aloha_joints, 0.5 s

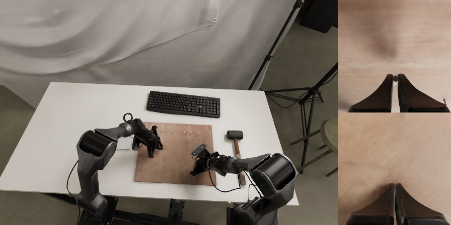R joints 43 97 -23 -11 -6 7, 227 -126 21, 35 29 -89, 65 -76 0, 0. L joints -17 111 -57 -49 41 -73, 290 71 43, -1 -47 -88, 100 -2 0, 6. Camera -104 15 946, 56 2 -83, 5 -100 1
[-0.296, 1.938, -0.995, -0.854, 0.708, -1.283, 0.06, 0.757, 1.698, -0.405, -0.196, -0.103, 0.125, 0.00]

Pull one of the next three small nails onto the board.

[-0.321, 2.003, -0.993, -0.916, 0.669, -1.238, 0.00, 0.764, 1.724, -0.378, -0.207, -0.057, 0.138, 0.00]
